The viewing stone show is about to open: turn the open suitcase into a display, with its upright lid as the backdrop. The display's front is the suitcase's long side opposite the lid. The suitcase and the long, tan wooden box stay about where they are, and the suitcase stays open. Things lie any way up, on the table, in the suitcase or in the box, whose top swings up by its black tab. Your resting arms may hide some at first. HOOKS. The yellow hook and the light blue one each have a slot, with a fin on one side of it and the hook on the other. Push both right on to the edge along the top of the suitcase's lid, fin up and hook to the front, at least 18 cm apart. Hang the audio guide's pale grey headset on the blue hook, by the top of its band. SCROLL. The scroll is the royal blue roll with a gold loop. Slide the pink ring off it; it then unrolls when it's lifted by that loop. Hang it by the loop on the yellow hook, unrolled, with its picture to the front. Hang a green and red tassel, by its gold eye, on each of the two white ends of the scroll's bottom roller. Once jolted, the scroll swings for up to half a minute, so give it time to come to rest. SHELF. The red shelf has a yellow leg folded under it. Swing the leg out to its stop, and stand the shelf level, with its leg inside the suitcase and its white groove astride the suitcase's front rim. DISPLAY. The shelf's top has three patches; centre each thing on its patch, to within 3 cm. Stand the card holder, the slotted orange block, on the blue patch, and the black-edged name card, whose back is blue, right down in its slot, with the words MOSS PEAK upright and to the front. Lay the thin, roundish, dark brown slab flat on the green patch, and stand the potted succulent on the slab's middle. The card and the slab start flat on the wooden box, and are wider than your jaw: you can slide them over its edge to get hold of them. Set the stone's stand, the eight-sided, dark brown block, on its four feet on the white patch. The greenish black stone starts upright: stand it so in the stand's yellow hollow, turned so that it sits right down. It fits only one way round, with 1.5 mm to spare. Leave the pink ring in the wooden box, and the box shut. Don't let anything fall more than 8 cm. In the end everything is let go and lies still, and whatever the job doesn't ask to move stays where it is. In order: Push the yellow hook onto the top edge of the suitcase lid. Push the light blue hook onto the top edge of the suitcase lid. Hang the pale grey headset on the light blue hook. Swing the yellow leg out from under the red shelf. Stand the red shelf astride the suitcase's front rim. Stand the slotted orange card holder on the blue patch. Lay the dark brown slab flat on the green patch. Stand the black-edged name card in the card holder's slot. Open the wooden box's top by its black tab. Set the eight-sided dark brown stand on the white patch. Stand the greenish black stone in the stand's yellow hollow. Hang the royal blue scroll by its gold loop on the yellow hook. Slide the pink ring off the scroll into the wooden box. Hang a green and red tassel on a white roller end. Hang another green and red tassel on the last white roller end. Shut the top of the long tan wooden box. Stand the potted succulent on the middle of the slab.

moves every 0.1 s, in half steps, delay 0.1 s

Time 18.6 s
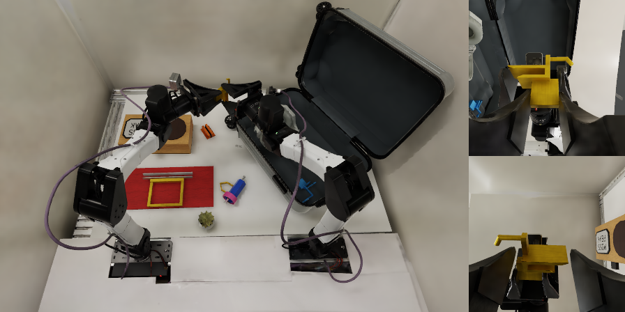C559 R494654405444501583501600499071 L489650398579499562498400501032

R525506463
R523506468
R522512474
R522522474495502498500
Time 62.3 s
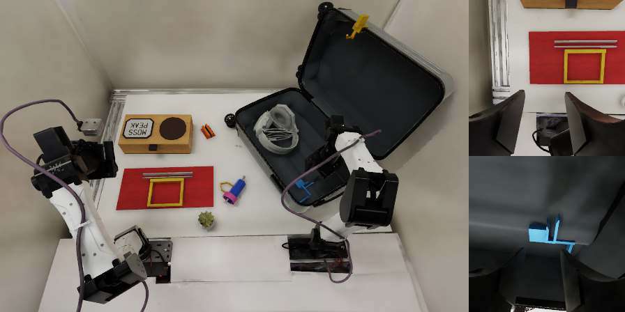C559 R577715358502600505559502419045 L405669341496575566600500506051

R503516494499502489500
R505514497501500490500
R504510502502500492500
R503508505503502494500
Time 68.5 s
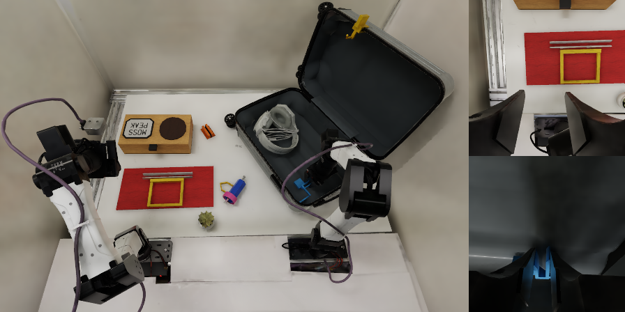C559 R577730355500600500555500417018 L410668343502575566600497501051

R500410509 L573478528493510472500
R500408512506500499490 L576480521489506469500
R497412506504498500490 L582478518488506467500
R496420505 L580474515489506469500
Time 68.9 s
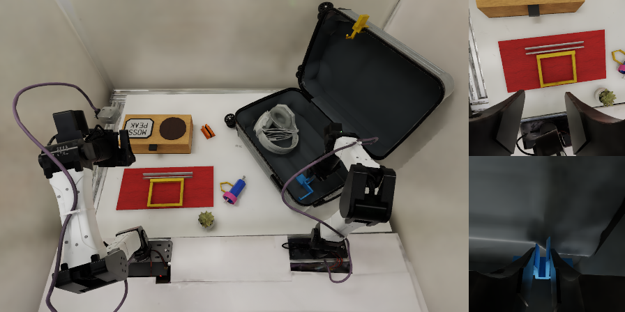C559 R578721357500600502555501417018 L421665349517576562599484493051

R491420521512494500490 L585476516488508470500
R487420537521492500490 L589480514483508470500
R486422545526490501490 L585480512484506472500
R477420557533488502490 L587482511483506475500
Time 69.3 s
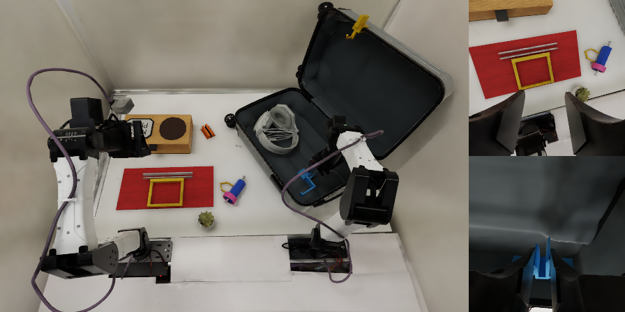C559 R578713360500600506556505417018 L435662353531577556595472487051

R470420565539486503490 L587484508483506478500
R468424569540486502490 L581484509484504479500
R461418577544486505490 L584492510481504483500
R457412586550486506490 L585498512479502487500
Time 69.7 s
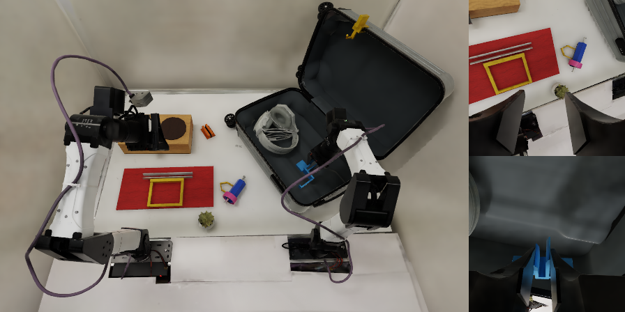C559 R574707366499598517560514421018 L448661355541578548591463483051

R456410585549488509490 L578500511480502489500
R447404585551488513490 L573508516480500493500
R439400583550490515490 L567518517480496497500
R434398583549490518490 L565520518482496501500
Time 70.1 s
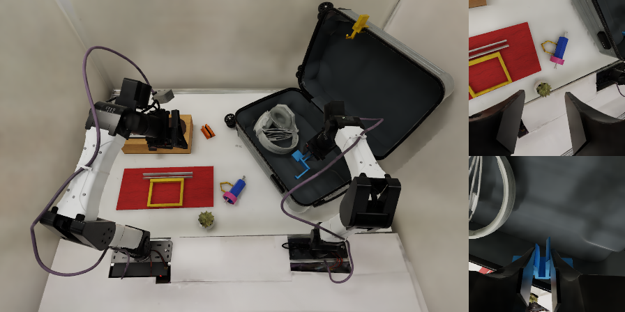C559 R569701374494595531564528428018 L462663357547580537588456483051

R425396579550490523490 L543514515489494501500
R418394574547490526490 L517504513497492502500
R411394571546490529490 L497494511503492501500
R400396563544488533490 L490490510504492502500
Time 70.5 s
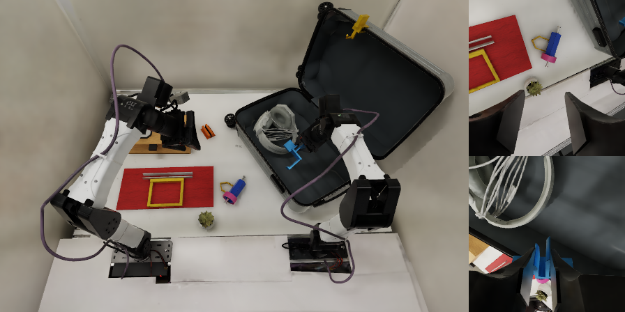C559 R560694381484589542565542436018 L468666358547583531589456486051

R395400557540486535490 L492490509505494502500
R389404551537486537490 L492490509505494502500
R414412544531488531490 L492494507
R413418540528488533490 L493496504
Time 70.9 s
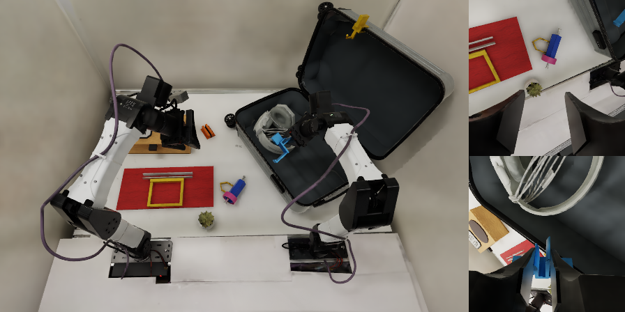C559 R547689385471583548563555444018 L468665358546583532589456487051

R408424536523486533490 L495494503
R390430533522482536490 L497496502
R404436529519484530490 L498496501
R402440526518484531490
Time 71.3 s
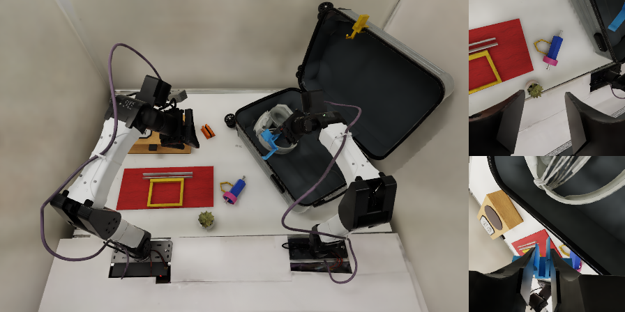C559 R536687386459578548560563450018 L467665359545583534589457487051

R402442521517482534490
R385442517514480538490
R403446516513482532490
R403450507511482531490
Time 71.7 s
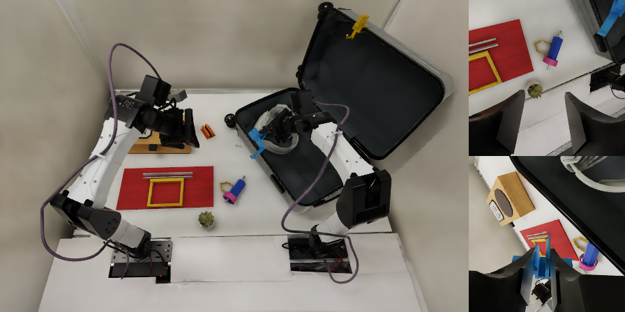C559 R524686385448573545557569455018 L467665359545583534589457487051

R401454503509480532490
R389454499509478536490
R405456499509480532490
R405458494506480531490
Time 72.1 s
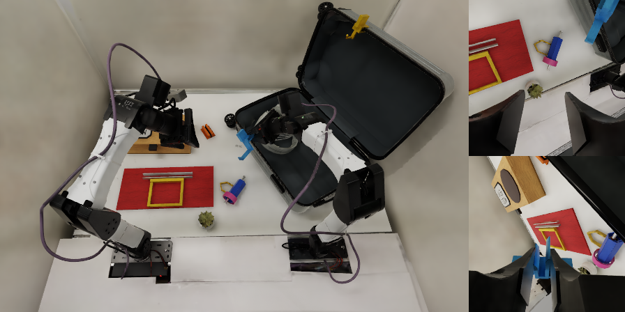C559 R512686384438568539553573458018 L467665359545583534589457487051

R404462488504480532490
R392466480503476533490
R408466483503480530490
R409468478501480530490
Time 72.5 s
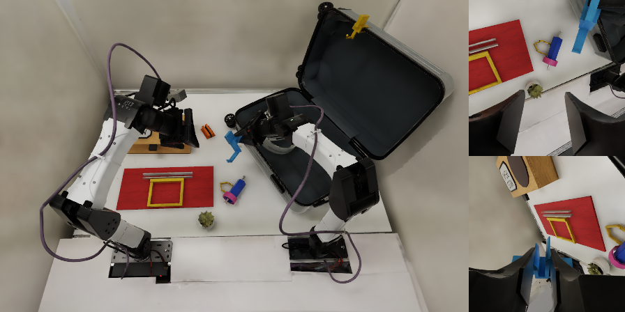C559 R501686381429563532550577461018 L467665359545583534589457487051

R410468475499480531490
R402468468500478532490
R413470471500480528490
R422468473501482527490
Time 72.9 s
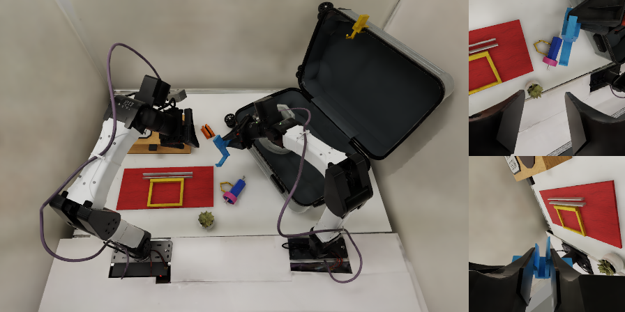C559 R490687376422558524547579461018 L467665359545583534589457487051

R433464478501484527490
R438464480502484524490
R443466480501484522490
R448468481502486520490
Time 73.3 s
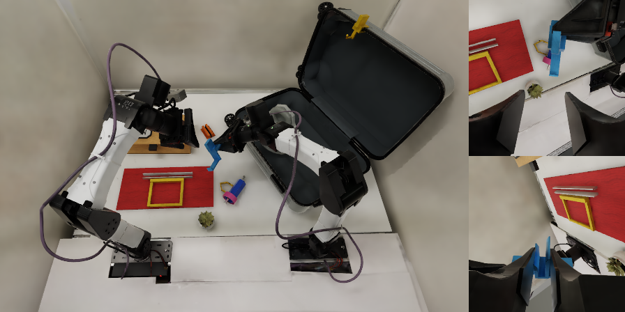C559 R484687373418554518545581462018 L467665359545583534589457487051

R453466485504488519490
R456462488505490520490
R458462487505490520490
R461464488504490519490
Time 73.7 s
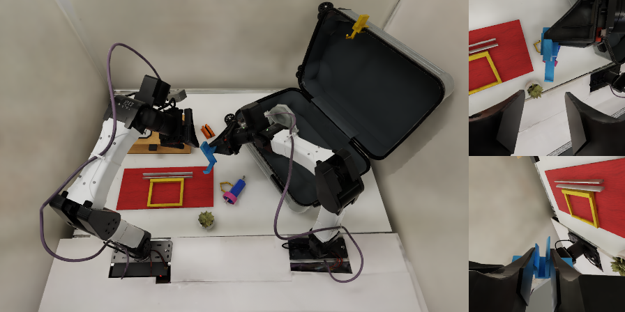C559 R480687371416552516543582462018 L467665359545583534589457487051

R460468486503488517490
R465470487504490516490
R469470490503490514490
R474464494506492515490
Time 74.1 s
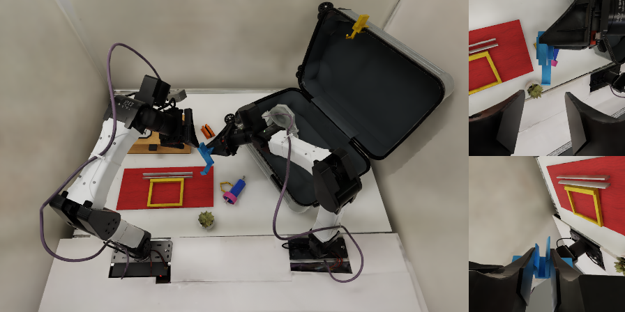C559 R478688370415551513543582462018 L467665359545583534589457487051

R476464495506492515490
R476464495506494515490
R476464495505494513490
R479468496504494511490
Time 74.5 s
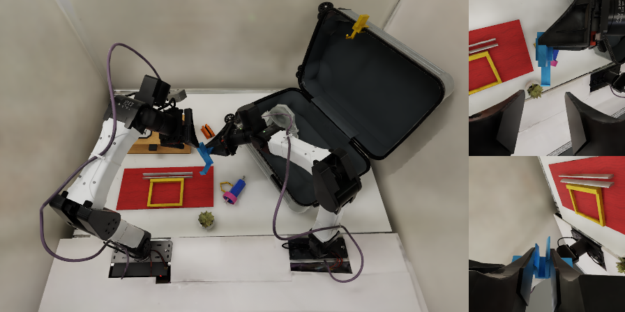C559 R477687370413548513541583463018 L467665359545583534589457487051

R486476499505496509490
R492480502504498507490
R497482506505500504490
R498484505
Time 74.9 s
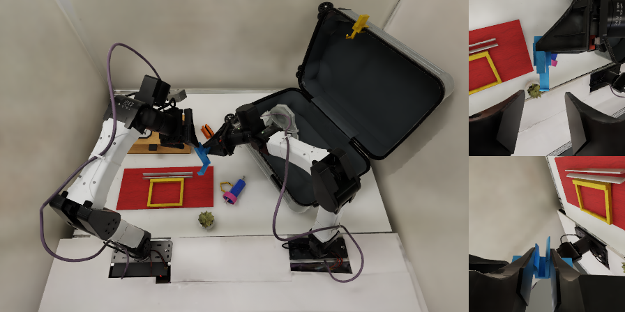C559 R475685369412545511539585464018 L467665359545582534589457487051

R498488505
R499494503
hold
R503504501
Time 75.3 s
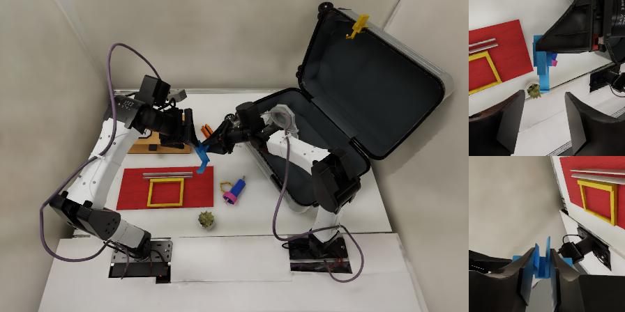C559 R475683370411544512538586465018 L467665359545582534589457487051

R503504501
R503504501
R503504501
R503504501
R503504501
R503504501
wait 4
L498506505
L500514512497498499500
L505524518
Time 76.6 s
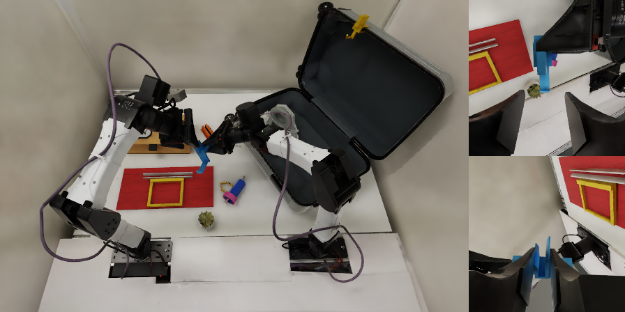C559 R475683369411545512538585465018 L467665359545582534589456488051

L514532520497502499500
L519536521
L522536522
L521532520
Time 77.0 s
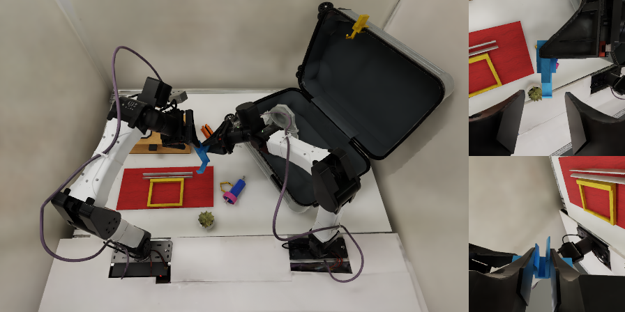C559 R475683370411545512538585465018 L468669361545583533589456488051

L520522514
L519518512
L518518511
L519522510
